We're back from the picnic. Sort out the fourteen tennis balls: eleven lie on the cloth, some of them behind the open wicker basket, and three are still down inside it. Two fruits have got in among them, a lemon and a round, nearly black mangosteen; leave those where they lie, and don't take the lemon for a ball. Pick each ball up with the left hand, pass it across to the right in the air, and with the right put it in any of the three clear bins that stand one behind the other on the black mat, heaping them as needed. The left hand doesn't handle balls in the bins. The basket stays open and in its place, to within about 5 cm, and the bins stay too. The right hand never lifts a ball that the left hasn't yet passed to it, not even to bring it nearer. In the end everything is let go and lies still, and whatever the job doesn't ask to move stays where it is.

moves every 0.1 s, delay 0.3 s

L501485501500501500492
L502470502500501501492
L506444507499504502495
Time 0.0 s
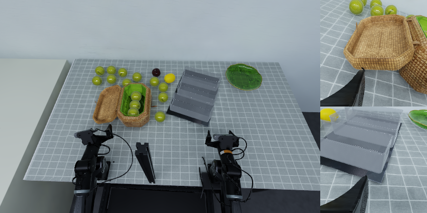C559 R575706336508538592600494494100 L424702341498541591596476513098

L510426512498508503500
L520420523493514506500
L529422532489520509500
L542441544483527515500
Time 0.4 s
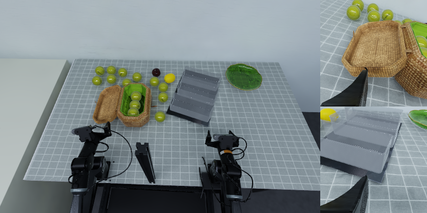C559 R575706336508538592600494494100 L426688342501542591597478509093

L553458552480532518500
L563484553479534522500
L570502550479536523500
L576521540480536523500
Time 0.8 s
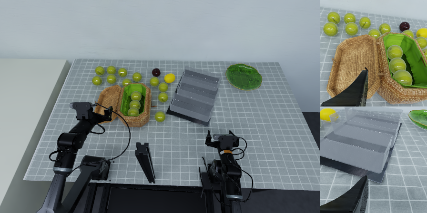C559 R575706336508538592600494494100 L442665357520559578598494479093

L576532533481535524500
L575545521482534523500
L572550514484533523500
L567558505485532523500
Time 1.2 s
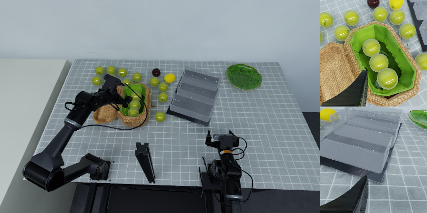C559 R575706336508538592600494494100 L464671369528580554584507446093

L562563499485531523500
L554568492485529523500
L547570487485528523500
L533560486487523520500
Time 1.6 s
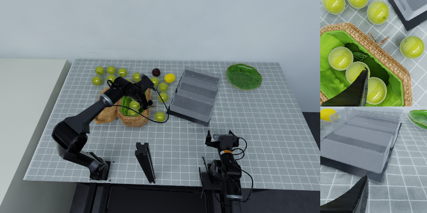C559 R575706336508538592600494494100 L487691371520594528555513418093

L522549487489518516500
L511527493494510509500
L505510497498505504500
hold
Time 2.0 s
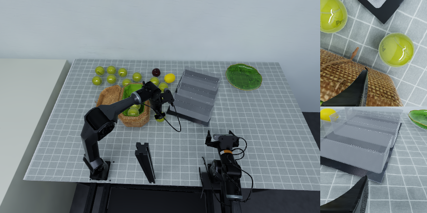C559 R575706336508538592600494494100 L499713365502599510527509404093

L501497501
L501497501
L501498500
L501498500
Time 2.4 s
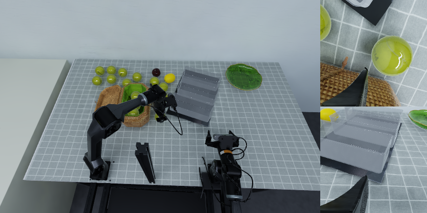C559 R575706336508538592600494494100 L501716365500600508524508403093

hold
hold
hold
hold
hold
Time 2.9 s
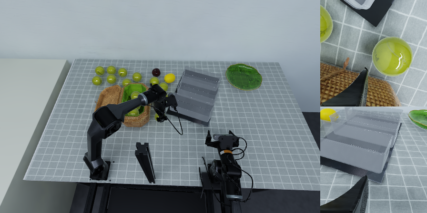C559 R575706336508538592600494494100 L501716365500600509523508403093

L499509503
L497518505
L497533507
L497545507
L497544507
L498537506
L498526505
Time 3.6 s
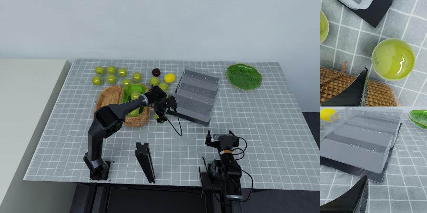C559 R575706336508538592600494494100 L501725365499600508522508403093

L498520505
L498513504
L497509503
L496506502
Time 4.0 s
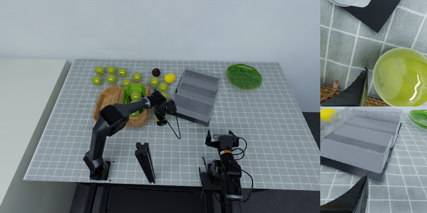C559 R575706336508538592600494494100 L501732366499600508522508403093

L496505501
L496505501500499500460
L497505501500499500460
R498486501495499502492 L497503501500499500460
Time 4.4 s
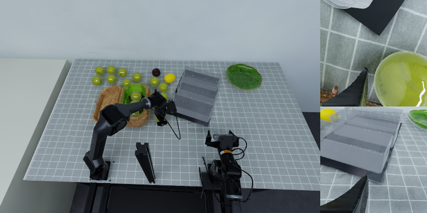C559 R575706336508538592600494494100 L501733366499600508522508403093

R496473503489498503492 L498503500499499501468
R483454514482495510500 L498502500499500501469
R473444525477493516500 L499502500499500501469
R457445540474491523500 L498487499
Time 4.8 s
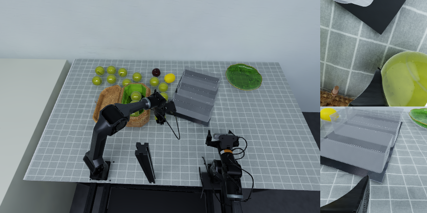C559 R575703336506542590600497495093 L501734367500600508522508403062

R444451548473490529500 L498472498
R434463554474488530500 L496446508501495489490
R429471555475488530500 L496422518504491477490
R425480555476488529500 L495416533507485464490
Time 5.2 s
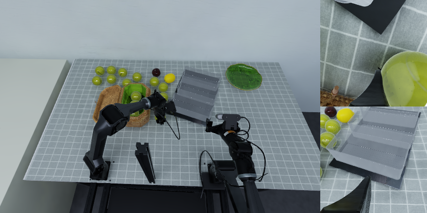C559 R561683350483565574597524502093 L499732367498600507523507403061

R423485555476488529500 L495423540508482456490
R421491553476489529500 L495438542508482454490
R419494551476490530500 L496446541508483454490
R420499549476491530500 L498450539508484457490
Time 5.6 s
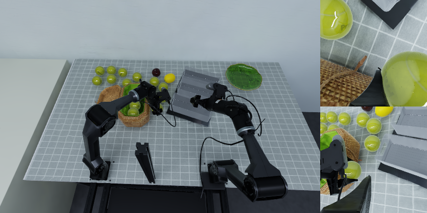C559 R538677370452572551584555502093 L496709377532594513541499409061

R421503547476491530500 L498451539509484459490
R435505537480492526500 L498455535508486465490
R448505528484493521500 L498458530508488471490
R469501514491495513500 L500468518506493481490
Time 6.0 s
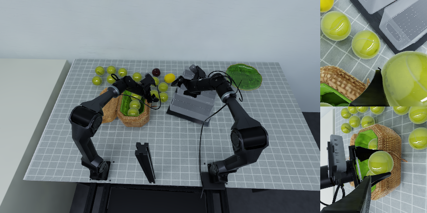C559 R513678389426561528562578491093 L494697391566571526554480418061

R484497504496497507500 L502478509504497490490
R493495499499498504500 L504486503503499495490
R496495498 L504489501502500497490
R497496498 L504490500502500498490
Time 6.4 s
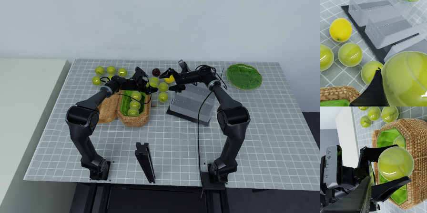C559 R504680395418553521551585485093 L493691397575556535557473422061

R497497498 L503490500
R498498498 L503491500
R498499499 L502491500
L502492500
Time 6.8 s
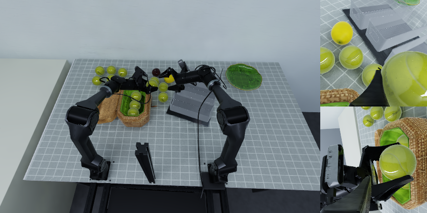C559 R503679395417552520550585484093 L493691397575556535557473422061

L501494500
L501496501
L501497501
L501498501
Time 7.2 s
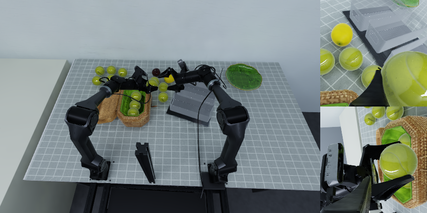C559 R503679394416551519549586485093 L493689397575555536557473422061

hold
hold
hold
hold
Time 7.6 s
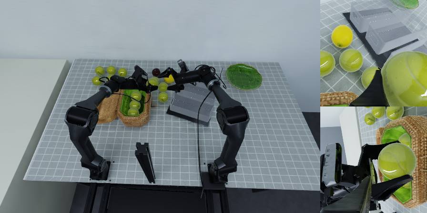C559 R503679394416551519549586485093 L493688398576554537557473422061

R488505502
R476511504
R462519508
R454525512
R461522512
R470518510
